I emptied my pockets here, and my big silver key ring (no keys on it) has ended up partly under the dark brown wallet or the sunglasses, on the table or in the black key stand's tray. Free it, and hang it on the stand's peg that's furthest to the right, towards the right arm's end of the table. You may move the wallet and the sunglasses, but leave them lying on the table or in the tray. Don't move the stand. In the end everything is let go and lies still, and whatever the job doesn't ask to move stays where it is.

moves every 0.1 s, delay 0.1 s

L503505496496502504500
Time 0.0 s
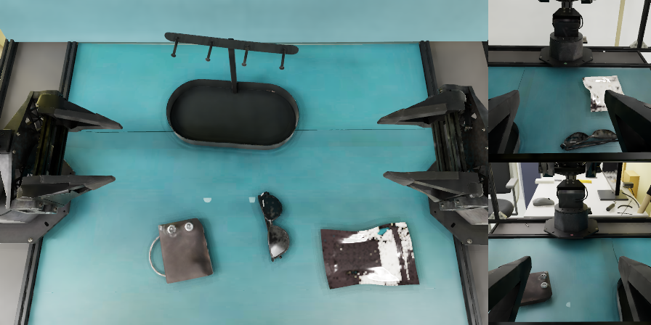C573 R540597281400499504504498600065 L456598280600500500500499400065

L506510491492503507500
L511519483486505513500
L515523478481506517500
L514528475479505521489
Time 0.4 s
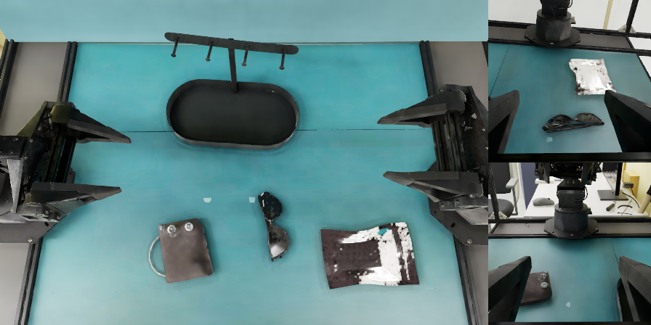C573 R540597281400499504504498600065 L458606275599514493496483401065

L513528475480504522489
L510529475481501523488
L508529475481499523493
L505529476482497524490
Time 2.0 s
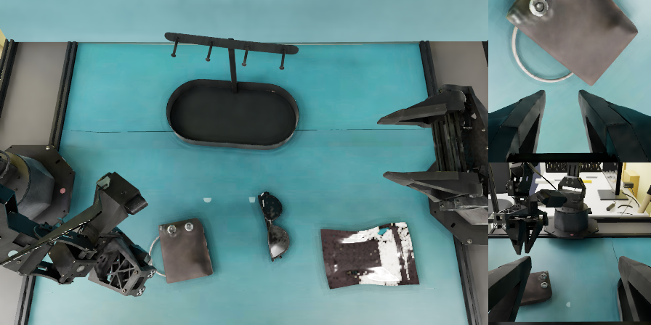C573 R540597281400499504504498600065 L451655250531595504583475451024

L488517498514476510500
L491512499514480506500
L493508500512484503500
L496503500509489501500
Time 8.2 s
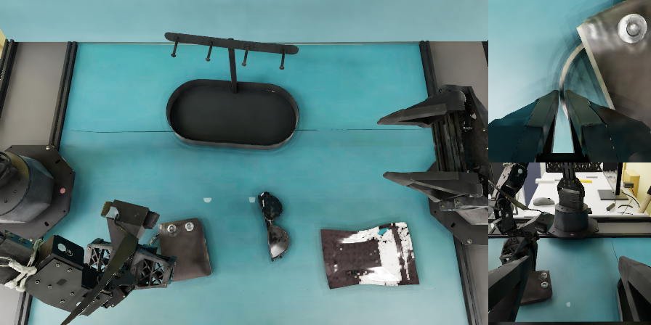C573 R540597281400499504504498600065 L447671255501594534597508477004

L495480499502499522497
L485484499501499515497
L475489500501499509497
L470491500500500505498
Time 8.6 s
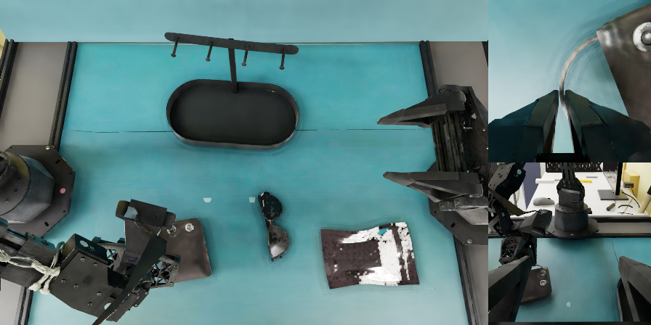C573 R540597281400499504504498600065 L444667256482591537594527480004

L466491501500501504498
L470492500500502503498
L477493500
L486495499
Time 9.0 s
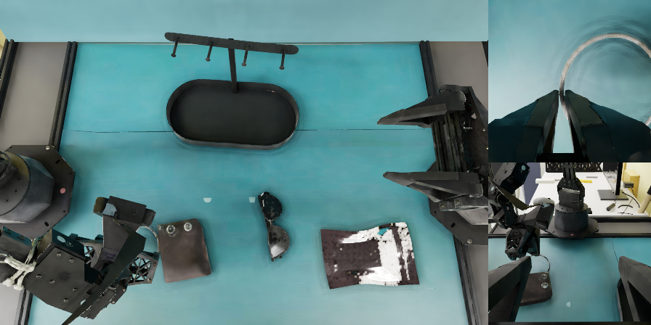C573 R540597281400499504504498600065 L433666257477590537592532479003

L493497498
L497497497
L499498497
L499498497
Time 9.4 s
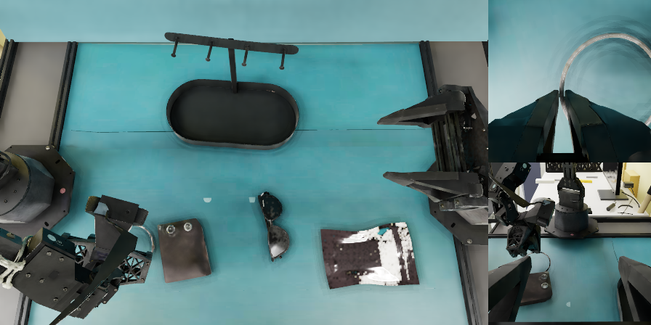C573 R540597281400499504504498600065 L431665257477590537592532479003

L499497497
L499498497
L499499498
hold
hold
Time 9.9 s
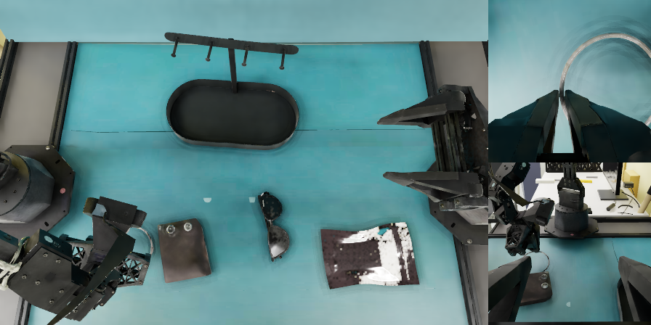C573 R540597281400499504504498600065 L431665257477590537592532479003

hold
L501489501
L501479501502500500498
L509465507506501497498
L518455511510503494498
L534454522516505491498
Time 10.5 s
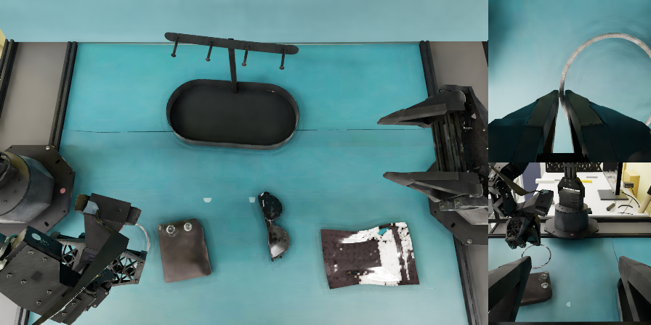C573 R540597281400499504504498600065 L432655259479588543593532480003

L545456532521506489498
L552458537524507487498
L554459541525506487498
L555462543525506487498
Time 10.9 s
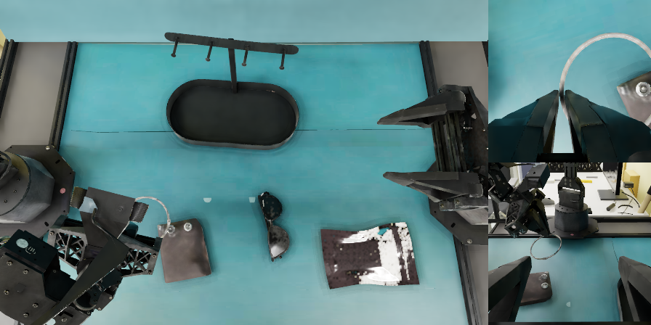C573 R540597281400499504504498600065 L448640270496575566595524479003

L556464544526506487498
L557469545527507487498
L557474546527508487498
L558481547527508487498
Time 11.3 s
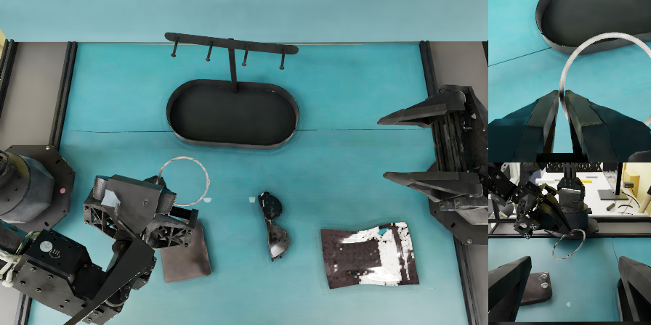C573 R540597281400499504504498600065 L466629285512551585596516477003

L559487548527507486498
L559494548527508486498
L559498548527508486498
L558500548527508487498
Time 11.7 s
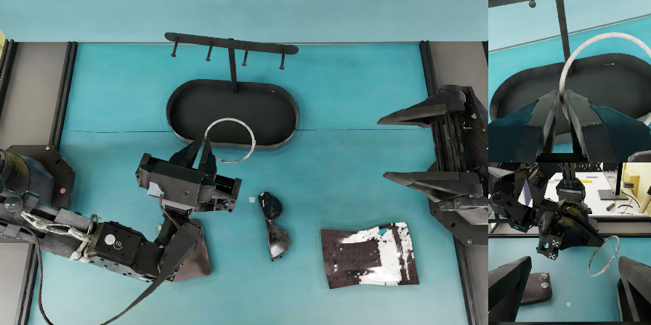C573 R540597281400499504504498600065 L483628299524523594596508474003

L557501549527508487498
L544499547522506490498
L531497543516504493498
L518495533509503496498
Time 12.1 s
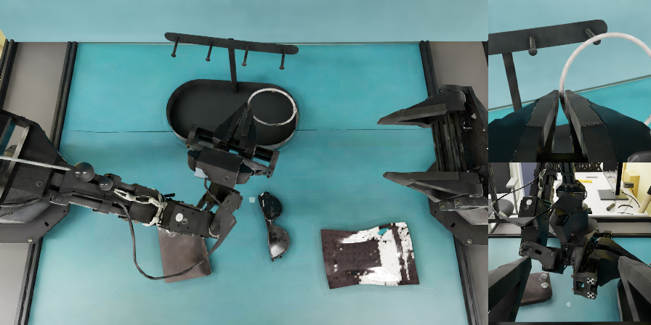C573 R540597281400499504504498600065 L500630316533490594594503467003

L510494524505502497498
L507494513502501498498
L505495506
L504495503
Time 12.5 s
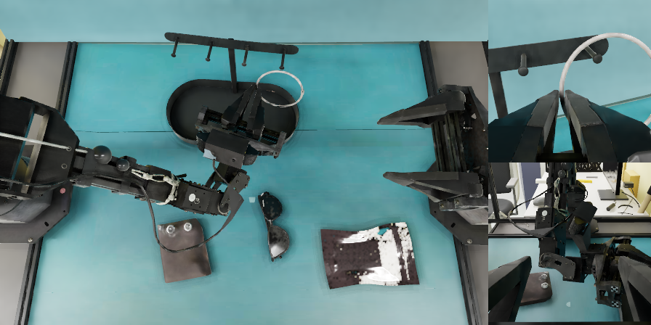C573 R540597281400499504504498600065 L502629322534486593594502466003

L503496502
L503496502
L502497503
L501498502
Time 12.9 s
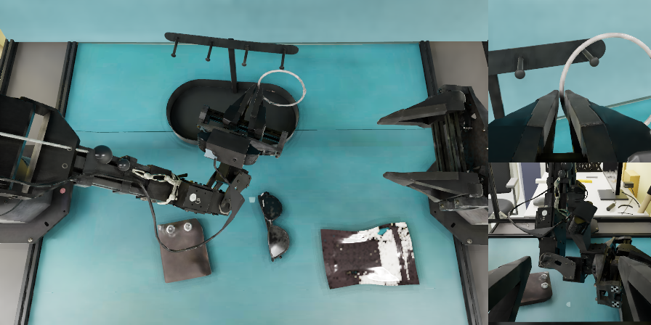C573 R540597281400499504504498600065 L503629322534486593594502466003

L500498502
hold
hold
hold
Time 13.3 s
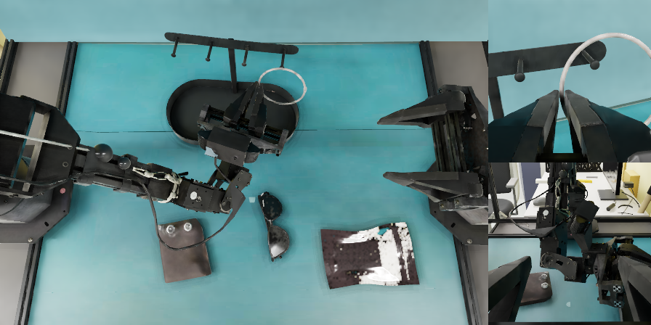C573 R540597281400499504504498600065 L503629322534486593594501466003

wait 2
L500501505501501500498
L500501511
L500504518501501501498
L499506523
L498510523501501502498
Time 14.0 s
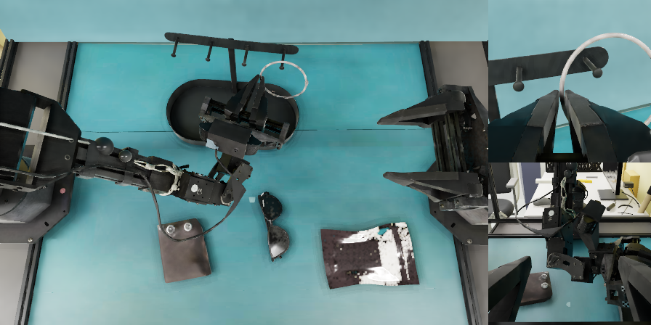C573 R540597281400499504504498600065 L504628327535484592594502465003

L499515520
L499516513
L499516508
L499513503
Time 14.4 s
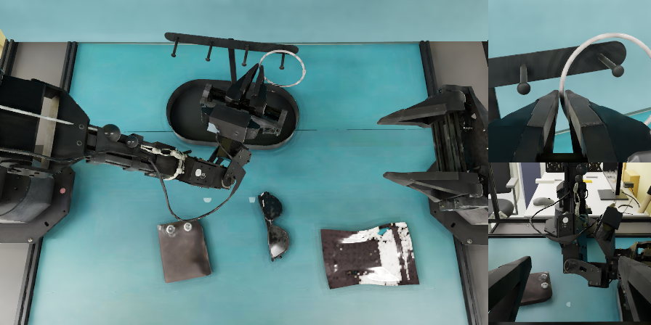C573 R540597281400499504504498600065 L504632333536484592593503464003

L499511501
L498507501
L499505500
L498502500
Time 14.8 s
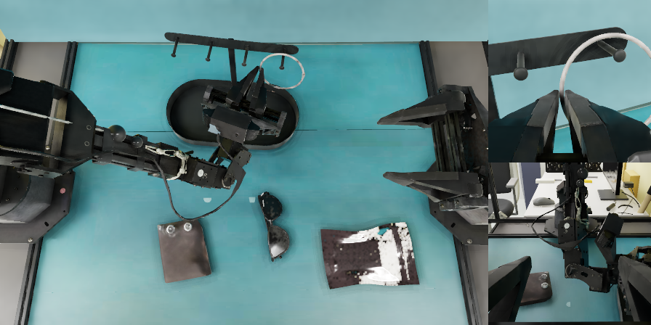C573 R540597281400499504504498600065 L504634334536484592593503464003

L498502500
L498503500
L498502500
L498502500
L498502500
L499502500
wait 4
L500501500500500500520
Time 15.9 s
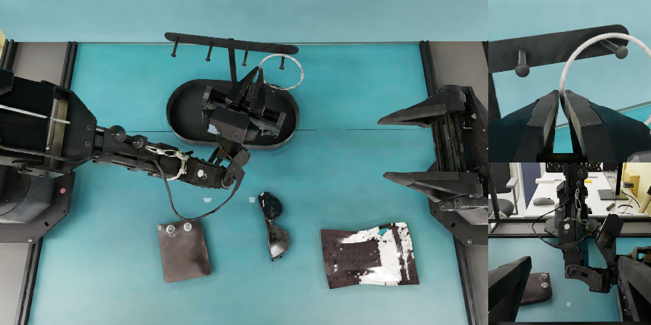C573 R540597281400499504504498600065 L503634334536484592593503464003

L500500500500500500520
L500500500500500500514
hold
hold
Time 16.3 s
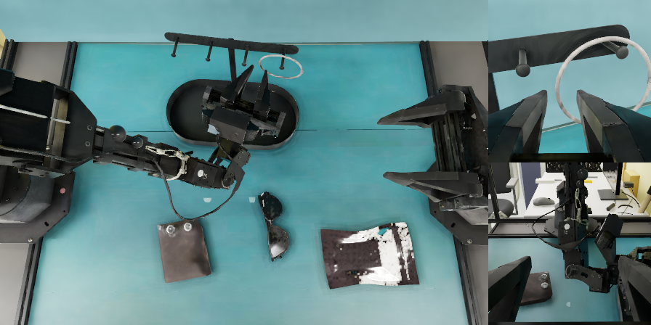C573 R540597281400499504504498600065 L503634334536484592593503464021

hold
hold
L498501494
L497501489
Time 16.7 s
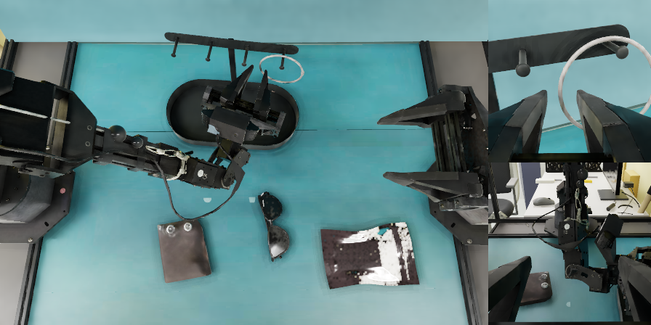C573 R540597281400499504504498600065 L503634334536484592593503464021

L494500474
L493499461
L492497453
L491492453
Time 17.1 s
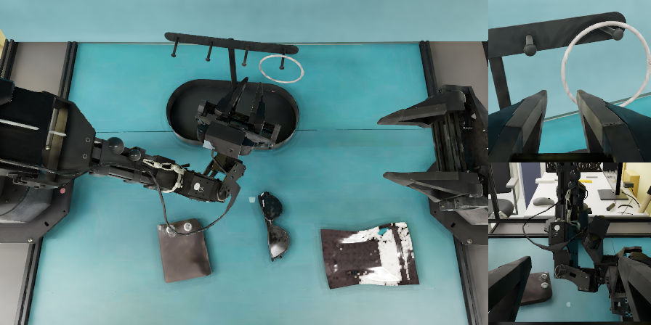C573 R540597281400499504504498600065 L501636326535484592594505465021

L492490464
L493491474
L496493487
L498494494
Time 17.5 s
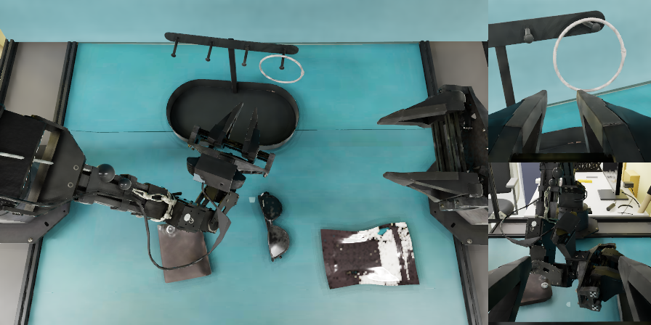C573 R540597281400499504504498600065 L498635314536484592593504464021

L499494496
L499494497
L500494497
L500496497
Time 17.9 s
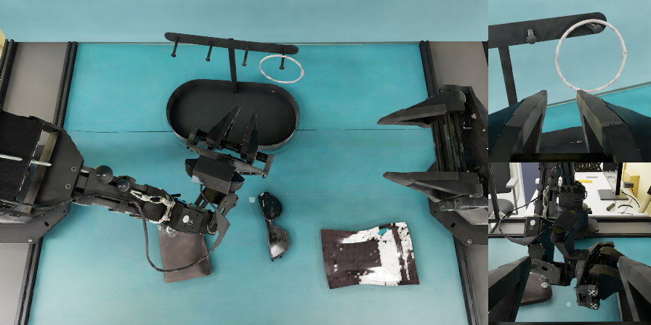C573 R540597281400499504504498600065 L498635314536484592593503464021

L501497497
L500498499
hold
hold
